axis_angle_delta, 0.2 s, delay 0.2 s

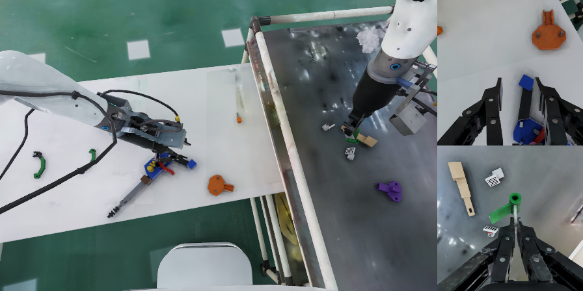R 366 -414 255, -15 -27 -95, -64 76 -11, 3. L 340 69 153, -2 -53 -85, -97 22 -12, 39. Camera 138 0 809, 32 -6 -95, -2 -100 5

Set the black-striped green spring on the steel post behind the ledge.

right position: 1.1 11.1 2.9; rotation: 0.39 -0.09 -0.92 33.5; gripper: 0.0
left position: 0.2 -0.8 0.4; rotation: -0.54 -0.66 -0.52 3.8; gripper: 4.0
